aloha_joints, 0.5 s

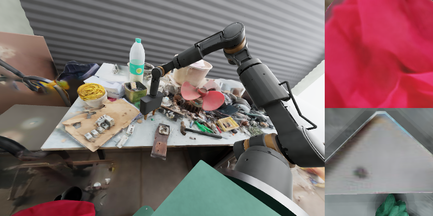R joints 41 65 114 78 -46 48 15, 538 -378 27, -1 0 -100, 11 -99 0, 59. L joints -84 -90 104 -102 18 46 -23, 470 418 -344, 58 0 -81, 4 -100 3, 72. Base. Head -42 45. Camera 177 -33 511, 49 -61 -63, -65 -73 20
[-1.471, -1.579, 1.823, -1.775, 0.312, 0.794, -0.398, 1.00, 0.707, 1.126, 1.995, 1.359, -0.805, 0.839, 0.265, 0.83, 0.000, 0.000, 0.000, -0.741, 0.780]

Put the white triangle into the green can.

[-1.471, -1.579, 1.823, -1.775, 0.312, 0.794, -0.398, 1.00, 0.743, 1.126, 2.006, 1.356, -0.797, 0.884, 0.256, 0.76, 0.000, 0.000, 0.000, -0.739, 0.778]
